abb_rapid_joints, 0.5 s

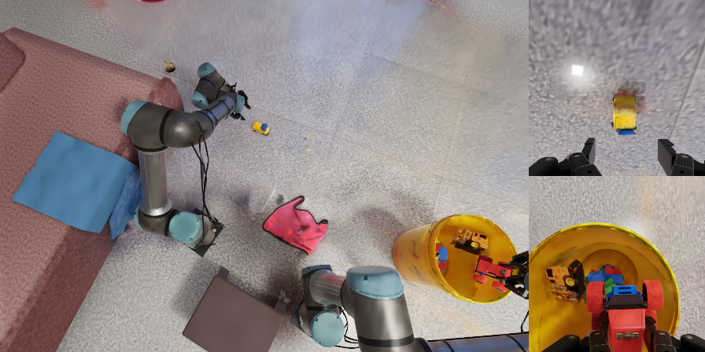R joints 40 -83 77 -84 -90 -145, 451 -639 492, -1 0 -100, -100 -8 1, 38. L joints 107 -52 95 -129 -125 98, 611 477 140, 12 -57 -82, 98 19 1, 67. Camera 76 3 1386, 24 16 -96, 56 -83 0
T_ROB_R: MoveAbsJ [40.0,-82.8,77.0,-83.9,-90.0,-144.6], vmax, fine, tool0;
T_ROB_R: g_MoveTo 37.8;
T_ROB_L: MoveAbsJ [107.2,-51.6,94.8,-128.9,-125.3,97.6], vmax, fine, tool0;
T_ROB_L: g_MoveTo 67.3;

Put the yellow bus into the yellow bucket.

T_ROB_R: g_MoveTo 0.2;
T_ROB_L: MoveAbsJ [105.9,-48.3,95.8,-134.2,-125.4,95.6], vmax, fine, tool0;
T_ROB_L: g_MoveTo 69.9;
